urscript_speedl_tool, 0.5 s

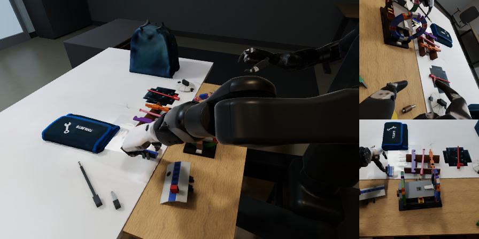R 267 390 827, -79 45 -42, -61 -68 41, 42, tips 9 86 177, 9 148 190, -6 89 119, -24 94 123, -44 99 121. L -114 515 481, 6 97 24, -95 -2 32, 76, tips -14 83 177, -13 178 178, 3 103 116, 23 104 115, 41 111 118. Camera 570, 0 63 77, 100 0 0

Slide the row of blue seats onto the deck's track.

speedl(in_tool([0.000, 0.000, 0.000, 0.00, 0.00, 0.00]), a=5) # right
rq_move(117) # right
set_thumb([0.000, 0.000, 0.000]) # right
set_index([0.000, 0.000, 0.000]) # right
set_middle([0.000, 0.000, 0.000]) # right
set_ring([0.000, 0.000, 0.000]) # right
set_little([0.000, 0.000, 0.000]) # right
speedl(in_tool([0.002, -0.002, 0.032, 0.03, 0.00, -0.01]), a=5) # left
rq_move(22) # left
set_thumb([0.000, 0.000, 0.000]) # left
set_index([0.000, 0.002, 0.000]) # left
set_middle([0.000, 0.000, 0.000]) # left
set_ring([0.000, 0.000, 0.000]) # left
set_little([0.000, 0.000, 0.000]) # left
